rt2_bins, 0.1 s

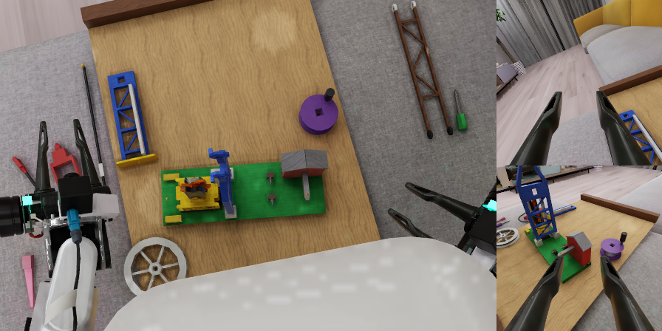R 207 -183 152, 71 66 -25, 68 -73 0, 33. L 366 200 180, 100 -1 1, 0 -93 -36, 30. Camera 163 17 781, 19 -4 -98, -20 -98 0

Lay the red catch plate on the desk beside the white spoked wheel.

0 128 128 128 128 128 128 36 127 130 124 124 133 131 42
